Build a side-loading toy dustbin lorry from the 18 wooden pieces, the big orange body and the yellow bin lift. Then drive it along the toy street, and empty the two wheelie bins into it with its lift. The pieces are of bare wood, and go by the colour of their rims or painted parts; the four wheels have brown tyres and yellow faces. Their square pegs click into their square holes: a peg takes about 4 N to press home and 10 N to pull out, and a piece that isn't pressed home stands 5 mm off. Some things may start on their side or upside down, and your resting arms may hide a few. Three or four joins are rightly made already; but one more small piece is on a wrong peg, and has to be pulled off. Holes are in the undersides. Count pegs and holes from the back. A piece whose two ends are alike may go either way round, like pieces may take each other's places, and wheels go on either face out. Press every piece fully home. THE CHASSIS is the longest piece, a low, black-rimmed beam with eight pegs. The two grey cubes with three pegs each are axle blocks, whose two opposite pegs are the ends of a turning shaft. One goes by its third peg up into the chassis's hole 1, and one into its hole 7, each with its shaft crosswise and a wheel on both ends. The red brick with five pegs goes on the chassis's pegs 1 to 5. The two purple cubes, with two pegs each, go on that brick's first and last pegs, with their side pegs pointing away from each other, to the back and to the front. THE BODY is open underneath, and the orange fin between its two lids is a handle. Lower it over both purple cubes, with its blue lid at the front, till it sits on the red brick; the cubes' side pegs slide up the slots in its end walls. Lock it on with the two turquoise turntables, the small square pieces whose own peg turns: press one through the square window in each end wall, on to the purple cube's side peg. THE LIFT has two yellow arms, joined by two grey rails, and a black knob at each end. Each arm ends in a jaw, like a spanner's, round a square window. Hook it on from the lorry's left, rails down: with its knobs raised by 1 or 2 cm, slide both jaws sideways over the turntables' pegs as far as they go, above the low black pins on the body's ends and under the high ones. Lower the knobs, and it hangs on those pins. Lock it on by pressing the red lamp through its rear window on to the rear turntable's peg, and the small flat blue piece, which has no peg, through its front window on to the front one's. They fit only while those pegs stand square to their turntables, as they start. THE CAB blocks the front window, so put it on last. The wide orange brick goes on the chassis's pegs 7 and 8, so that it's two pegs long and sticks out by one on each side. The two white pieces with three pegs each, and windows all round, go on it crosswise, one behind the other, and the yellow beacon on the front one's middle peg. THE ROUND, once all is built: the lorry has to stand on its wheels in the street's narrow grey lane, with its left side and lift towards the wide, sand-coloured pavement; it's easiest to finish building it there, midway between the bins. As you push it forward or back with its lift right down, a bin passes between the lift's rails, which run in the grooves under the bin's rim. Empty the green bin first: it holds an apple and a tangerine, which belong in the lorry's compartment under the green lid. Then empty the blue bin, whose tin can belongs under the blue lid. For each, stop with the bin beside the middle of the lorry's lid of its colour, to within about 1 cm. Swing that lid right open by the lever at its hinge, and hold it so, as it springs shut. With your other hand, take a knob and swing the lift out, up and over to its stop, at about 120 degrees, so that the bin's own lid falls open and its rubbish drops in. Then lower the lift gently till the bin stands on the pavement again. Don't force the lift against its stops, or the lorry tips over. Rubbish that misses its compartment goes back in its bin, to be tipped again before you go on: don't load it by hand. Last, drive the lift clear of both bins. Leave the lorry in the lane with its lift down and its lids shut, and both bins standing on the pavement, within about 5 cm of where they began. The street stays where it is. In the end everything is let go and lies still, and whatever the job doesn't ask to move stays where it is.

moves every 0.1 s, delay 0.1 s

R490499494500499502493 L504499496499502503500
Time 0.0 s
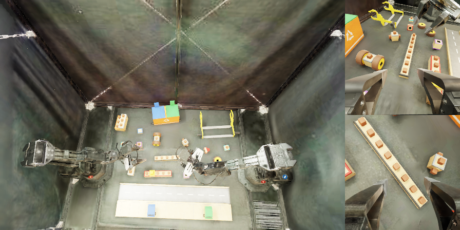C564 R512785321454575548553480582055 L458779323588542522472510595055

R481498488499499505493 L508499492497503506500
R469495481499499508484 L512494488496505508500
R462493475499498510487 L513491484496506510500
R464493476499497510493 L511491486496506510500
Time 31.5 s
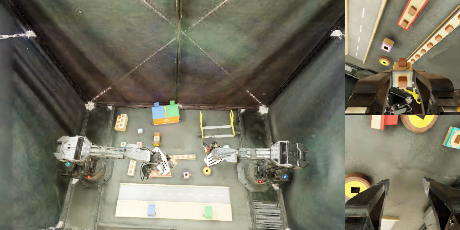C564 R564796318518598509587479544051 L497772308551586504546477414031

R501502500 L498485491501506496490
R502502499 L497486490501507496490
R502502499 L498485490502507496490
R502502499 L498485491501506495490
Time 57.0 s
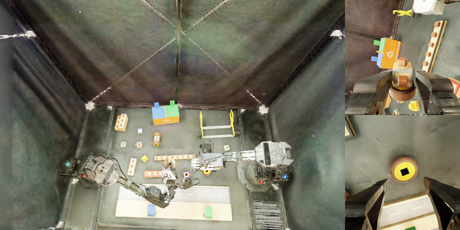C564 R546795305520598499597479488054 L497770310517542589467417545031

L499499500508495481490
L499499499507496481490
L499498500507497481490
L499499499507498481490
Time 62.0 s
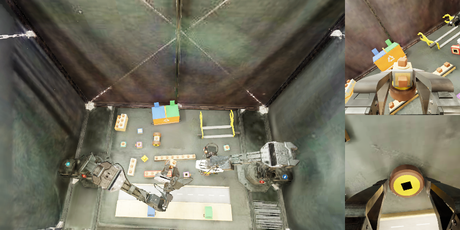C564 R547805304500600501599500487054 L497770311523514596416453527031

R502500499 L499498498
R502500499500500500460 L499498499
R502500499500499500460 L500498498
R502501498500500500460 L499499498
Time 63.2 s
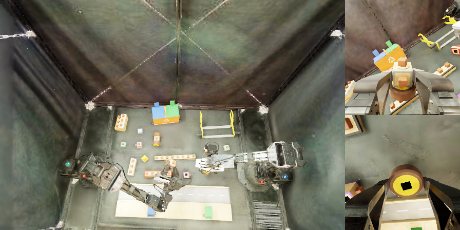C564 R542793303493600499598507483051 L496769310523512596416452526031

R456453496495510518490
R456453496495510518490
R454451495494509518490
R454451493494508519490
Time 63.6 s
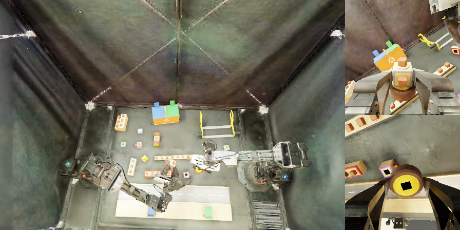C564 R528778302473596495592524470051 L496769310524512596416452526031

R455452493494509519490
R455452494494509518490
R455451494495509518490
R455451493495508518490
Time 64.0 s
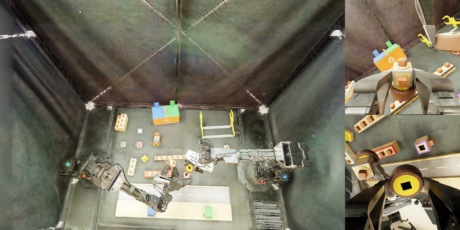C564 R513762301453588493581540456051 L496769310524512596416452526031

R461463495496506515490
R470477500497505512490
R476485502498504509490
R482490502499502506490
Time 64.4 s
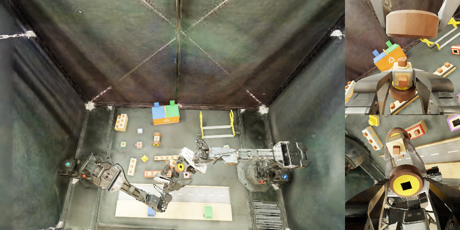C564 R503754300441581494571548449051 L496769310524512596416452526031

R487495502499501504490
R491500503
R493503504
R494504505
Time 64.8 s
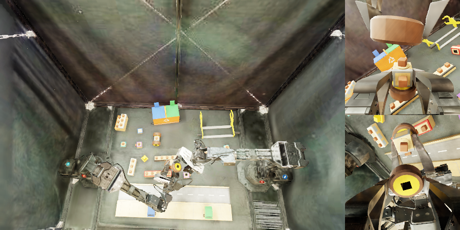C564 R500753300439579493569549447051 L496769310524512596416452526031

R495507505
R497510506
R497508504
R498505503
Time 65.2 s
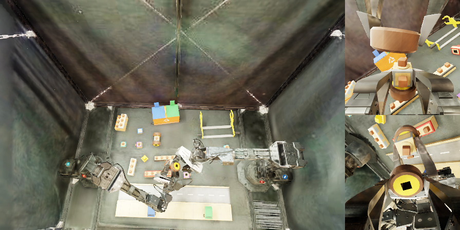C564 R499755301439579493569550447051 L496769310524512596416452526031

R498502503
R499503502
R499502503
R499502502
R499500502
R499502502
R499502502
R499502502
R499502502
R499502502
R499502502
R499501502
R498500503
R499501502
R499501502
R499501502
hold
R499501502
R498502502
R499502502
R499501503
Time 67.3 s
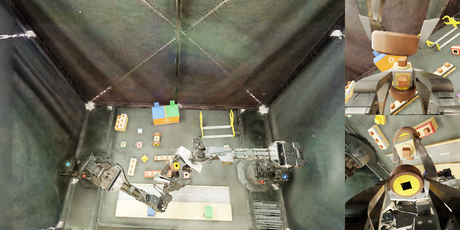C564 R499756301439579493569550448051 L496769310524512596416452526031

R499501502
R499501502
hold
R498499504499502499490
R498499506497504498490
R499499509493507495490
R499499512491510494490
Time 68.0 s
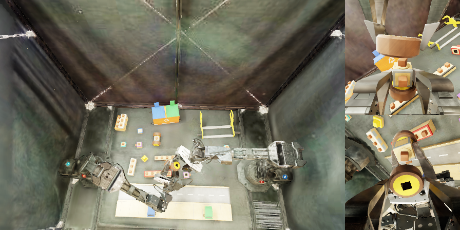C564 R500757303442581493569545444051 L496769310524512596416452526031

R501499514489512493490
R501500513489512492490
R500499512490510493490
R499498510491508494490
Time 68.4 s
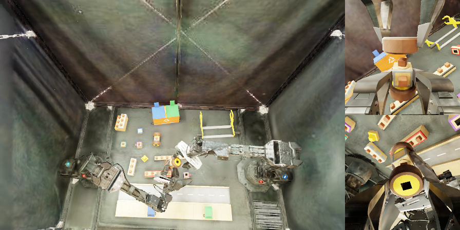C564 R501759308449586490564530429051 L496769310524512596416452526031

R496499507494506496490
R493502505497504498490
R493504500
R494503499
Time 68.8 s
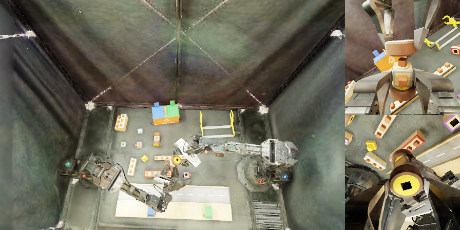C564 R501762309454588488562523425051 L496769310524512596416452526031

R495502499 L502496500500501498490
R497504497499500500490 L504493499
R496501493499499500490 L504492504500500497490
R494498488498498501490 L504493508499499497490
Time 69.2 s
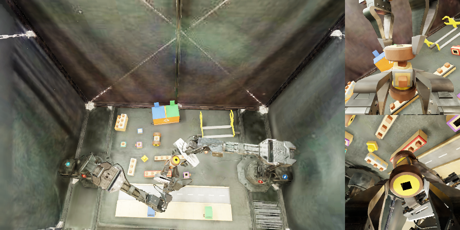C564 R500762310453587489562523425051 L496769310524512596416452527031

R494497483498498501490 L503492511500498497490
R494497475498497501490 L502493512500498498490
R497498475498497500490 L502492513500497497490
R500500477498497500490 L501491513501497497490
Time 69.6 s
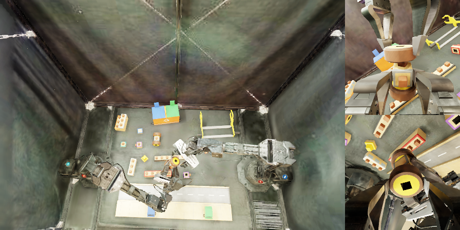C564 R499763308453587488561523424051 L496770310523513596417452527031

R503503484499497499490 L501490510501497497490
R507506489 L501490507501498497490
R506508487499497498490 L501490509501498497490
R503508485499497498490 L501490511501498497490
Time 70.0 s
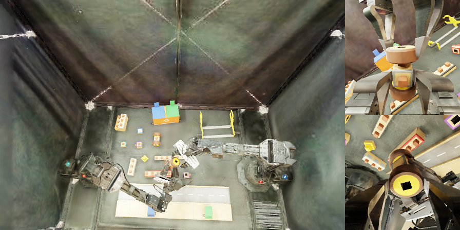C564 R499763308452587488561523424051 L496769310524512596416452526031

R501504490504501500490 L502493507500499498490
R499500494509505502490 L503494502500500498490
R499501497510506502490 L504491500500501497490
R498503500510505503490 L505488497501502496490
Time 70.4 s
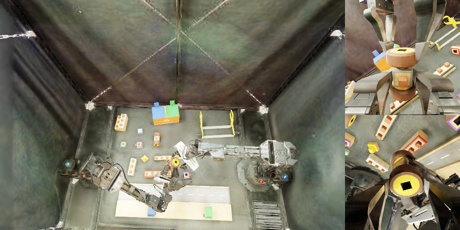C564 R499764308451587498556529423051 L496769310524512596416452527031

R497504500508502499490 L506486498501502496490
R496504500505501495490 L508484498501502495490
R498506499504501498490 L507484498501502495490
R500506500505502504490 L508483497502503495490
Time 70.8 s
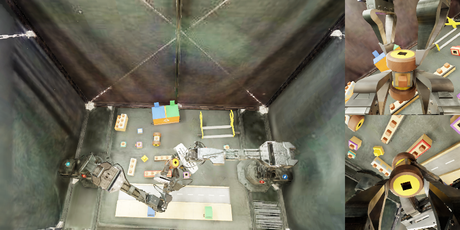C564 R499764307453588505555534423051 L497769310524511596416452526031

R500507501501500506490 L508483498501503495490
R500507502496497506490 L508484497501503495490
R499507501496498500490 L508483498501503494490
R497506501499500495490 L509483498501503494490
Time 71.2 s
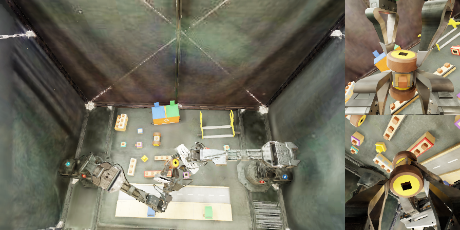C564 R499765307447584503554537424051 L497769310524512596417452527031

R498505500500500495490 L508483499502502495490
R498506499500500497490 L508482498501503494490
R497505500 L509482498501503494490
R498506499 L508483498502503495490
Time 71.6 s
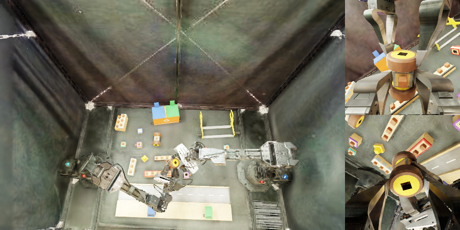C564 R498765307449586503555535424051 L497769310524512596417452527031

R498505500 L508482498502503494490
R498504500 L508482498502503494490
R498505500 L507482498502502495490
R498504500 L508482499502502495490
R497504500 L508483498501503494490
R498504500 L508482498501503495490
R498504500 L508483498502503495490
R498506500 L508483499502502495490
R498504499 L508483498502503495490
R498505500 L508482498501503494490
R498504500 L508483499501502495490
R498505499 L508483498501503494490
R498504500 L508483497501503495490
R498504500 L508482498501503495490
R498505499 L508483499502502495490
R497504500 L508482497502503494490
R498505499 L509483498501503495490
R497504499 L508482498501503495490
R498504499 L507483499502502495490
R497504499 L508483499502502495490
R498504500 L508483498502503495490
R499500499501500500490 L503493500500501497490
R500496499501499501490 L498503503499499501490
R500496501503496502490 L499502503499499500518
R501497502504494502490 L499501503499499500518
R501496502507489503490 L500500502499500500515
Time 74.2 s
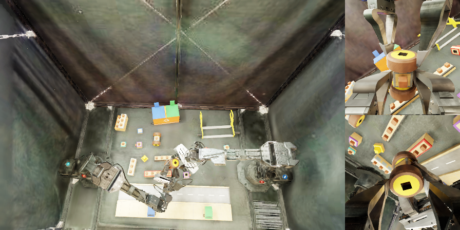C564 R499765307449586504558537427051 L496769310524512596417452527045

R500493502509485505490 L499501503
R501493503510483505490 L500500502
R501491502510483505490 L500498503
R502492502511483505490 L498497492
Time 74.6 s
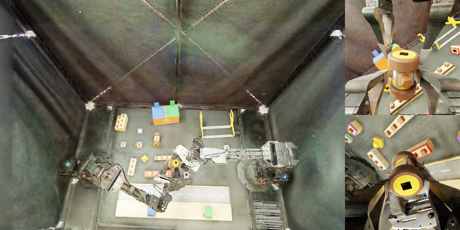C564 R499765308446584503570547446051 L496770310524512596417452527047

R501492502510483506490 L496494480499499499500
R500491502510483506490 L494493469
R500492502510483505490 L493494462
R500490502510483505490 L494493469498504497500
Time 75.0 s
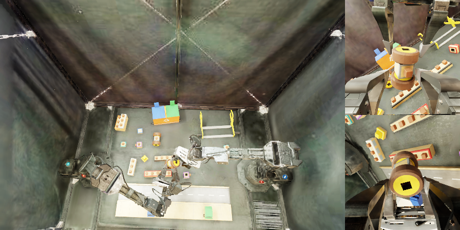C564 R499765308442582501578556470051 L494768302523513596416452526047

R501491501510483506490 L494492479496507496500
R501492501510483506490 L497489492492511494500
R501492502510483505490 L499485501490514492500
R500491501510483505490 L500485504489515491500
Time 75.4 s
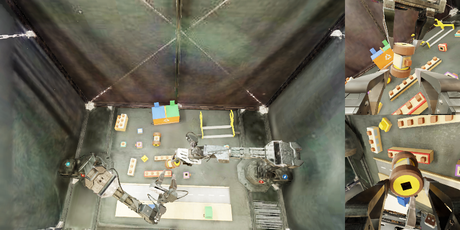C564 R500764308439579498579561497051 L493766297535518592418459540047

R501492502510483505490 L500485506489515490500
R500491502510483506490 L501487507489514492505
R500491502510483506490 L501488508490513493505
R501491502509485505490 L505493511493509495500
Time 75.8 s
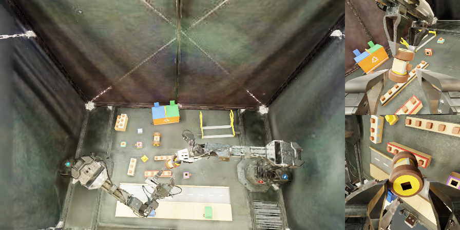C564 R500764309437577494574562524051 L493762298553525581424473558051

R500491501507487505490 L508498517497504497500
R500491501506489504490 L509501517
R500492500503494503490 L505499513
R500492501505491504490 L502498507
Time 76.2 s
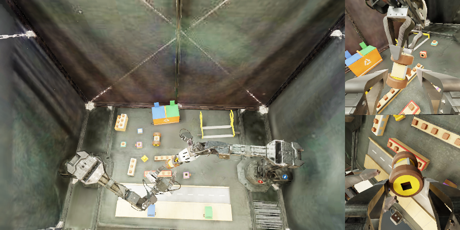C564 R501764309436577491569562539051 L496762302557526578425476562052

R500491501508486505490 L501498504
R500491501509484505490 L500499503
R498491501509484505490 L500499504
R498491501509483505490 L500498504
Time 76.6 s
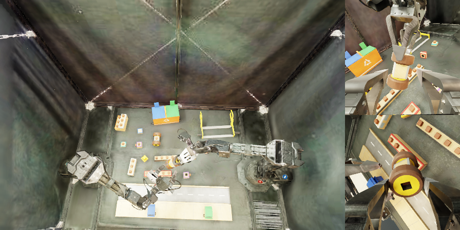C564 R501763309436576486557558558051 L496762302557526578425476562052

R498491501509483506490 L500498503
R497490501509483506490 L500498504
R496491502510483506490 L500499504
R497491501510483505490 L500498504
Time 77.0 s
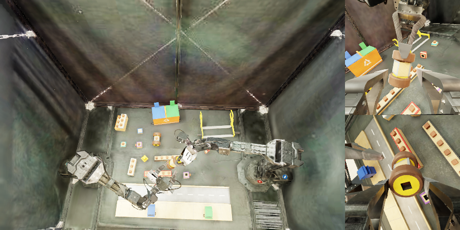C564 R502763309437575481538551577051 L496762302557526578425476562052

R497491501509483505490 L500498504
R497491501509483505490 L500498504
R497492502509483505490 L500498503
R496491502509483505490 L500499503
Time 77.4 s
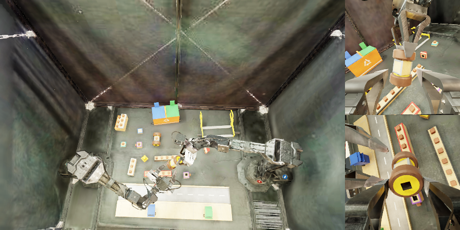C564 R503762310439575477517541590051 L496762302557526578425476562052

R496491501509483505490
R497492501510483505490
R497492501509483505490
R497492501509483505490
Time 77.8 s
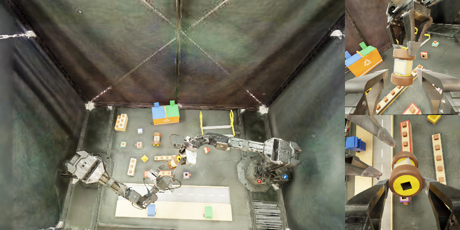C564 R503762310442577472493529595051 L496762303556526578425476562052

R497492503509483505490
R497491502509484506490
R497492502509484505490
R497493501507487504490
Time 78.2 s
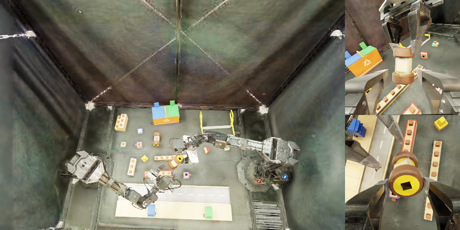C564 R504762311445578469471517594051 L496762303556526578425476562052

R496491501506490504490
R497493501503495503490
R496492501
R496493500
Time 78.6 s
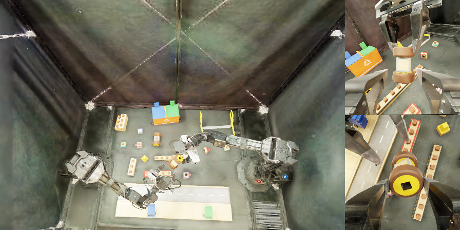C564 R504761311447579469463511592051 L496762303556526578425476562052

R496492501
R496492500
R496493501
R496493501
R496494500
R496491501
R496493500
R496494500
R496492500
R497493500
R496494500
R496493501
R496493500
R496493500
R496493500
R496493501
R496493501
R496492500
R496492500
R496492501
R496493501
R496492501
R496494501 L505504506499501501500
R496493500 L509507510
R496494501 L509508513500501501500
R496493500 L509508512
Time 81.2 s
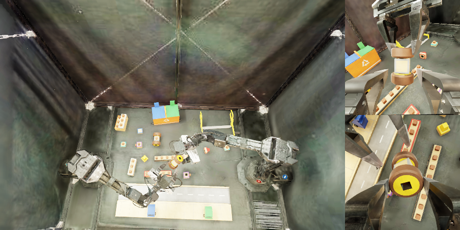C564 R504761311447579469462511592051 L498762305557527577426477563052

R496493500 L509506509500501501500
R496493500 L508508508
R496493500 L506506506
R497495500 L506506505
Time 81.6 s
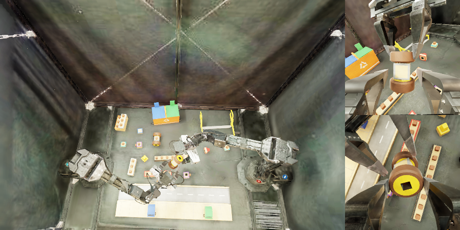C564 R504761311446578469462511592051 L500763307558527577426478564052

R497495500 L506508506
R497494500 L507508506
R497495500 L507506508
R497494499 L506505504
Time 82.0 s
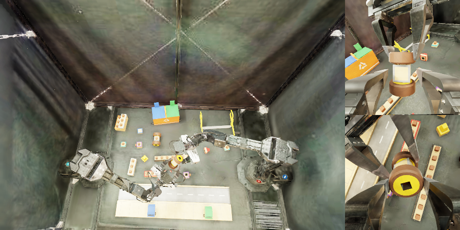C564 R504761311446578469462511592051 L501764309558527577427477564052

R497495500 L504504502
R497495500 L504503500500500500460
R497495500 L504503499500500500460
R497495500 L504503499500500500462
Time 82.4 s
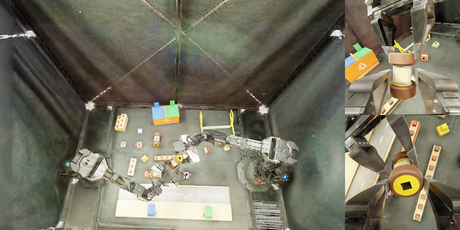C564 R504761311446578469462511592051 L502764310558527577427477564032

R497495500 L504503500500500500469
R497495500 L503503500500499500469
R497495500 L504504499500500500469
R497495500 L503504499
R497495499 L504503500
R496495500 L503504500
R497495501 L503504500
R498495500 L504503499
R497495500 L503504499
R497494500 L503503499
R497494500 L504503500
R497494499 L504503499
R497495500 L503503500
R496495500 L504503500
R497494500 L503504499
R497495500 L503503500
R497494501 L504503500
R497495500 L503503499
R497495500 L503503500
R497494500 L504503500
R497495501 L503503500
R497495500 L503503500
R497495500 L504504499
R497494499 L504503499
R497495499 L503504501
R497494499 L503502500
R497495500 L504503499
R497494500 L503503500
R497495500499500501514 L494503499
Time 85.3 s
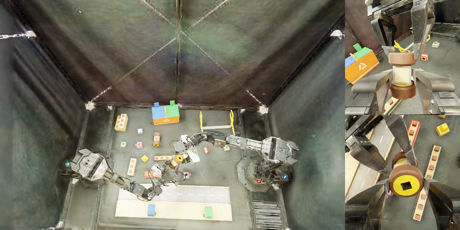C564 R504761311446578469462511592051 L502764310558527577427477564032

R497494499 L484504499
R497495500 L471504499
R497495499 L463502499
R498495497 L466501501
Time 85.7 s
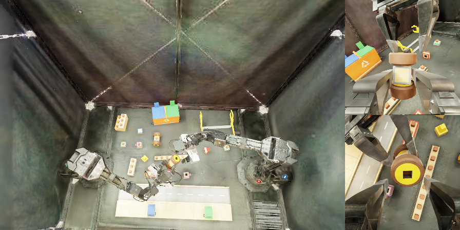C564 R503761312446578469463511592054 L494765310558527577426477564032

R498496497 L473501499
R504487501 L484501499
R510476504500500502500 L493501499
R515471509501498502500 L497501498
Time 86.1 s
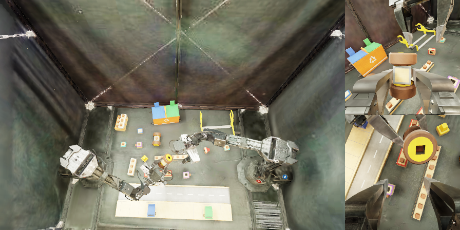C564 R505759312447579468462512592054 L487765311558527577426477564032

R517469513502496502500 L499502498
R514487511504490500500 L500501498
R509503509506485500500 L499501497
R506512507506483499500 L499502497
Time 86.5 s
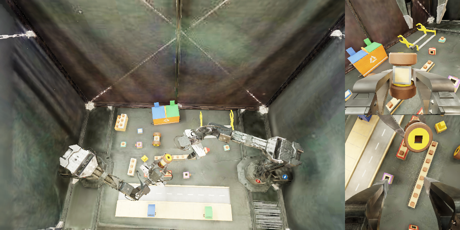C564 R511755316451580466452507587054 L487765311558527577426477563032

R506515507506482498500 L500501497
R506516507507482498500 L499501497
R506515507507481498500 L499502498
R506516507507481498500 L499502498
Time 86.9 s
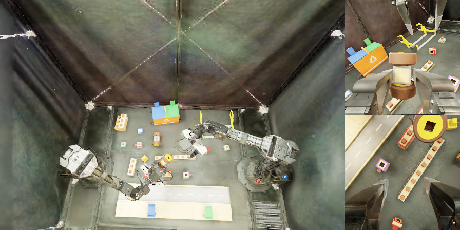C564 R513761318462585463432501574054 L487765311558527577426477563032

R507515508507482498500 L499501497
R506516507507482498500 L499502497
R506516507507481498500 L500502498
R506515506507481498500 L500501497
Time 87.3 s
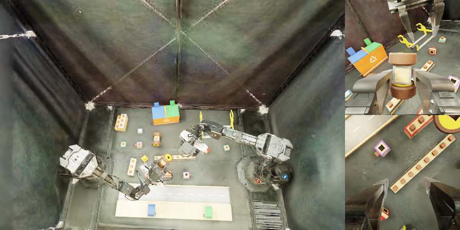C564 R516768321474589464417498555054 L487765311558527577426477563032

R506516506507481498500 L500501498
R506516506507481498500 L499502498
R506516505507481498500 L500502498
R506516506507481497500 L500501497
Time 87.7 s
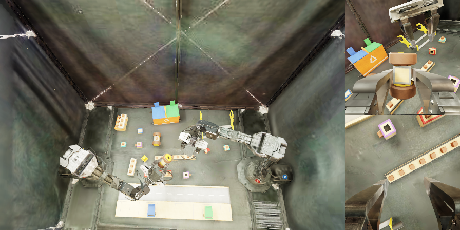C564 R519775325485593468406496534054 L487765311558527577426477563032

R506517505507480497500 L500501497
R508518505507480497500 L499501498
R509519504507480497500 L500502497
R506512501504488498500 L499501498
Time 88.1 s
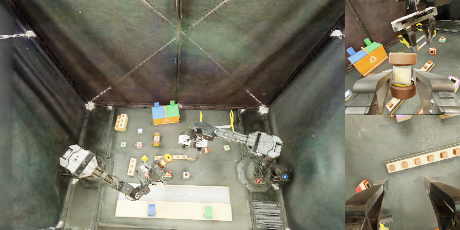C564 R522781328495596474400497509054 L487765311558527577426477563032

R506514499503491498500 L499502497
R507516498503491497500 L500501497
R507516498503491497500 L500501497
R505514496502494498500 L499502497
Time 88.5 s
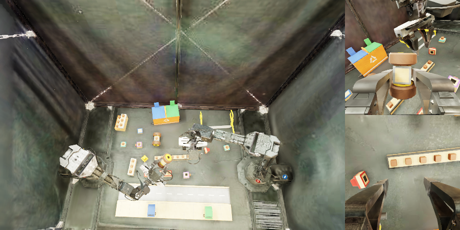C564 R523786329499598478400499498054 L487765311558527577426477563032

R504513495500497498500 L500502498
R503511494 L500502498
R503511494 L499502498
R502510495 L499502498
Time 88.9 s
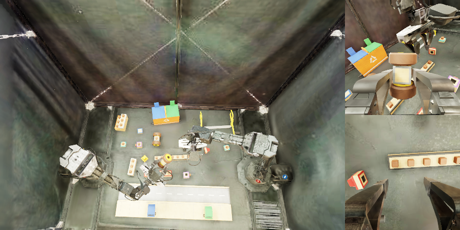C564 R523789329500598479400499496054 L487765311558527577426477563032

R504510493499498499500 L499502498
R503508494 L500501497
R503504495 L499501498
R503503494 L500502498
